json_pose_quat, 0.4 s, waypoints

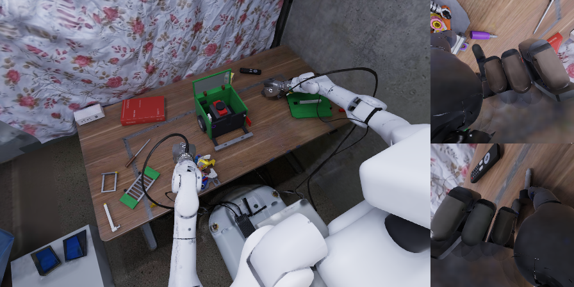R 734 -382 17, 77 -45 -45, -47 -88 8, 18, tips -60 -148 230, -61 -177 229, -25 -142 141, -5 -144 132, 11 -151 128. L 429 261 131, 1 16 -99, 100 5 2, 27, tips -70 146 215, -70 184 219, -35 149 126, -22 154 116, -3 163 109. Camera 30 341 963, 46 -23 -86, -45 -89 0
{"right": {"position": [0.734, -0.382, 0.017], "rotation": [0.162, 0.831, -0.187, 0.498], "gripper": 0.018, "thumb": [-0.060, -0.148, 0.230], "index": [-0.061, -0.177, 0.229], "middle": [-0.025, -0.142, 0.141], "ring": [-0.005, -0.144, 0.132], "little": [0.011, -0.151, 0.128]}, "left": {"position": [0.429, 0.261, 0.131], "rotation": [0.052, -0.687, -0.722, -0.062], "gripper": 0.027, "thumb": [-0.070, 0.146, 0.215], "index": [-0.070, 0.184, 0.219], "middle": [-0.035, 0.149, 0.126], "ring": [-0.022, 0.154, 0.116], "little": [-0.003, 0.163, 0.109]}}

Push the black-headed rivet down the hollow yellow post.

{"right": {"position": [0.740, -0.375, 0.025], "rotation": [0.153, 0.829, -0.187, 0.505], "gripper": 0.000}, "left": {"rotation": [0.052, -0.687, -0.722, -0.061], "gripper": 0.029, "index": [-0.070, 0.183, 0.219]}}
